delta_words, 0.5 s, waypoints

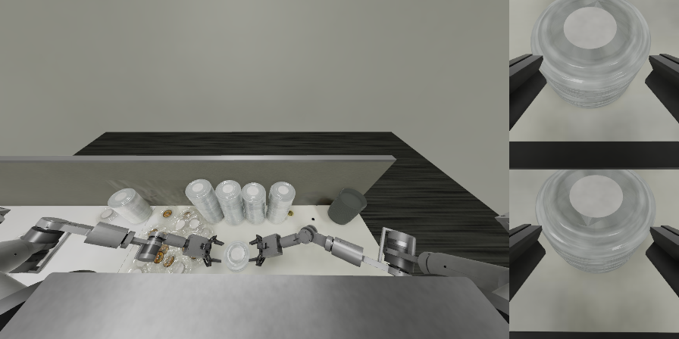R -24 895 236, -71 71 1, 1 0 100, 74. L -187 896 233, 70 71 0, -2 1 -100, 74. Base. Camera 1042, 0 71 71, 100 0 0

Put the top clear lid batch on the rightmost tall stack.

R left 2 down 17 away 2 tipaway 1 cw 1 tipright 2 L left 1 down 18 away 9 ccw 1 tipleft 1 B500500500
